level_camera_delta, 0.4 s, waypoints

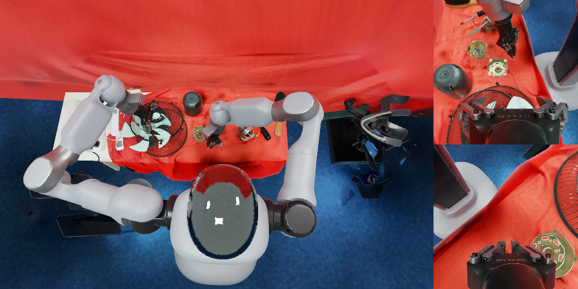R -35 1270 385, -20 96 -21, -72 0 69, 12. L -239 1078 435, 47 88 -6, -14 0 -99, 100. Camera 1287, 0 95 30, 100 0 0

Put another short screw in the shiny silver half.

R501506499499500500499 L500500500500500500499
